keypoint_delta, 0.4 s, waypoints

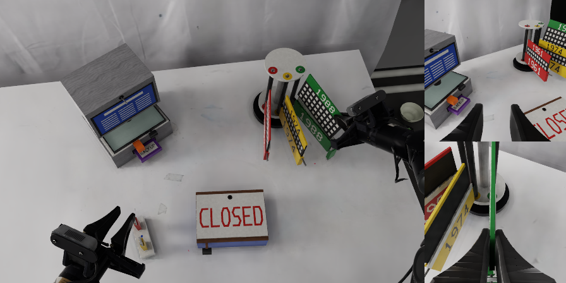R 286 740 456, -41 59 69, 86 0 52, 4. L -177 644 192, 39 29 88, 91 3 -41, 24. Camera 944, -2 88 47, 100 2 0

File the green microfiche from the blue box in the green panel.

R508510503500501499491502495 L500500500504500498495500502
